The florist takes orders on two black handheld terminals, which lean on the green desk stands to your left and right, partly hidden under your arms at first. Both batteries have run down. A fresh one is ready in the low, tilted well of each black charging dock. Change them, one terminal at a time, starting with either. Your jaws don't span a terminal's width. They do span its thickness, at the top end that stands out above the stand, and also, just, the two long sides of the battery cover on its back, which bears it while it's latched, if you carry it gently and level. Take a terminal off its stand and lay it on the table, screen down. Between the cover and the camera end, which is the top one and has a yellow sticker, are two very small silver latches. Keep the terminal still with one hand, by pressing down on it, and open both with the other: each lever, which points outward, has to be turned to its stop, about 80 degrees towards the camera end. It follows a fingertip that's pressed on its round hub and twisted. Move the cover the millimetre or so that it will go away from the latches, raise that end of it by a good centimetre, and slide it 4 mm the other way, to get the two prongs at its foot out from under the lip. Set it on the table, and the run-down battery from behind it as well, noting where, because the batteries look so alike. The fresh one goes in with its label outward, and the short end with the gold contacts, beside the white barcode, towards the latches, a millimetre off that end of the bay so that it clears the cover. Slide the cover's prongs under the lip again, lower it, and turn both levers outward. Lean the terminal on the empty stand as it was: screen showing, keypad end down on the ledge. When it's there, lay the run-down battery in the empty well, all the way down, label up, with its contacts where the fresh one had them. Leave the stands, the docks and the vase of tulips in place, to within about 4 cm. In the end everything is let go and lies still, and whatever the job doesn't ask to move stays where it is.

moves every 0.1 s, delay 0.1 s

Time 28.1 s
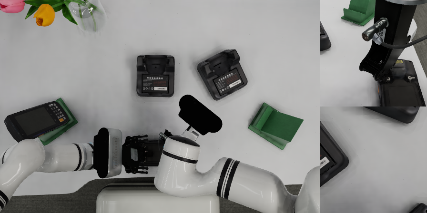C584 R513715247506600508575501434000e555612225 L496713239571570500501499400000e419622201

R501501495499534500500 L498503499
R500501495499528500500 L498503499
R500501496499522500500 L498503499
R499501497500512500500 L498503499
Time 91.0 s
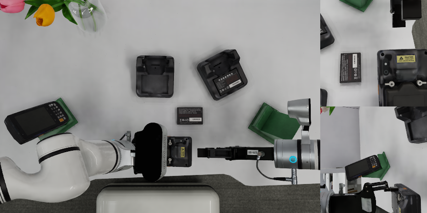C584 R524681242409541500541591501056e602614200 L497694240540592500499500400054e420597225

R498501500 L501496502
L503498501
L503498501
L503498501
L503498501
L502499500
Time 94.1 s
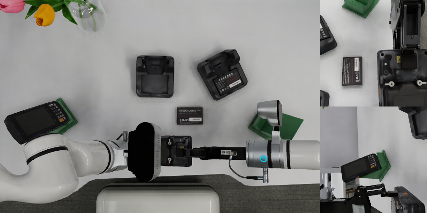C584 R513687241409542499542591500032e596618202 L498693241542591501500501400055e417597223

L500500500500500500507
L500500500500500500505
hold
hold
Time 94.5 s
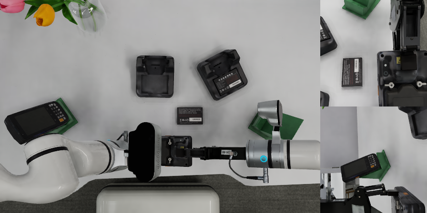C584 R513687241409542499542591500032e596618202 L498692241542591501500501400060e417597223

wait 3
L498498501
L497496501
R501500500 L495489501
R502500500499501500490 L493485501
R508499501491505499490 L493484502
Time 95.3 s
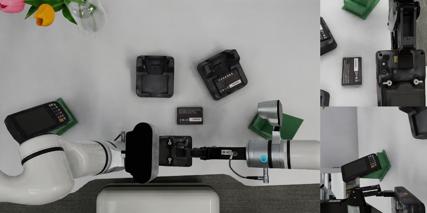C584 R514687241409542500542591499032e597618201 L496689240542591500500500400060e415595223

R513498502485510498490 L493485502
R522498504478515497490 L495490501
R529497503471519496490 L497496501
R531497504471520495490 L499498500
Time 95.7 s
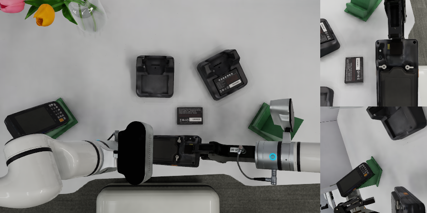C584 R519685242411545503542584466032e601615199 L494685241542591501500501400060e413592223

R530496504473520496490
R531496504472521497490e517484489
R532496504471523497490e516484489
R532497503471524498490
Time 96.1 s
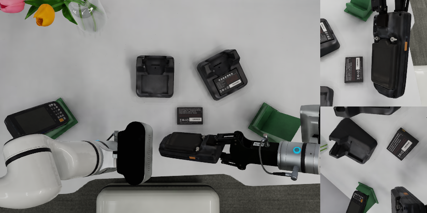C584 R531683244416553509527555421032e610607196 L494685241542591501500501400060e413591223

R533497503472524498490
R532497504474524498490
R530496504475524499490
R531496504475525500490
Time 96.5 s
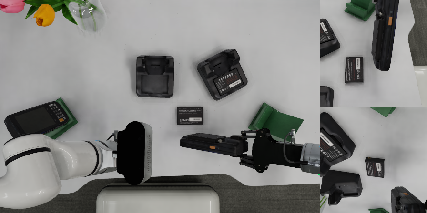C584 R543682246422560514494515401032e616598193 L494685241542591501500501400060e413591223

R532495505474526500490
R533495505474528500490
R532495506476528501490e508482492
R531495505478527501490e506485491
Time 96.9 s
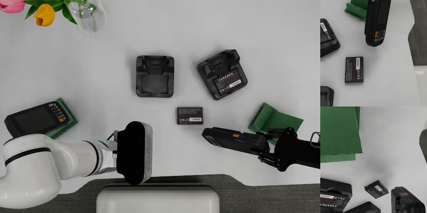C584 R555680248428567519454475415032e620589192 L494685241542591501500501400060e413591223

R529497502479526501490
R530496503478528502490
R533495505478530503490
R532495505480529503490
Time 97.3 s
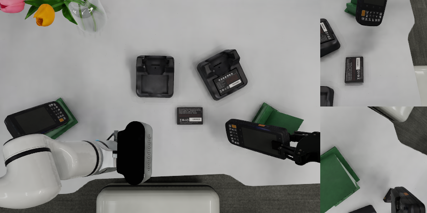C584 R567678249435572524427449456032e622581190 L494685241542591501500501400060e413591223

R530495505482529502490
R531495506482530503490
R531494506482532504490
R529498506484529504490e501490497
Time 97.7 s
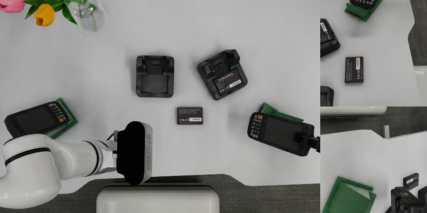C584 R579676250444577529422439510032e623574190 L494685241542591501500501400060e413591223

R525500505487524503490e500495498
R517509501492514501490
R509514501496506500490
R502512503
